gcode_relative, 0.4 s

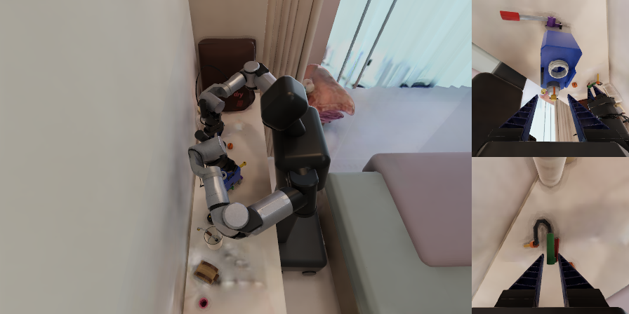R 358 -289 48, 4 -6 -100, -78 -63 0, 31. L 275 3 197, -21 -36 -91, 86 -51 0, 65. Camera 231 654 1118, 1 -61 -79, -100 -1 0

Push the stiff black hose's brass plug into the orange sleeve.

T1 G91 G1 X0.2 Y-0.4 Z0.2 A-0.1 B0.1 C-0.2 S0.0
T2 G91 G1 X16.8 Y12.3 Z-13.4 A8.0 B-4.1 C-8.6 S103.4
